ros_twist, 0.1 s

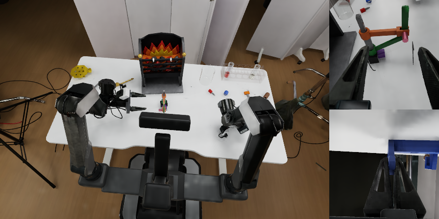R 289 -401 38, 29 -72 -63, 93 37 1, 7. L 310 122 136, 16 -97 -19, -98 -13 -14, 60. Camera -163 -15 902, 50 3 -87, 8 -100 1

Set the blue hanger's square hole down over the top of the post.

right_twist: {linear: {x: 0.007, y: 0.014, z: 0.015}, angular: {x: 0.01, y: -0.04, z: 0.05}}
right_gripper: {position: 0.000}
left_twist: {linear: {x: 0.000, y: 0.000, z: 0.000}, angular: {x: 0.00, y: 0.00, z: 0.00}}
left_gripper: {position: 0.060}
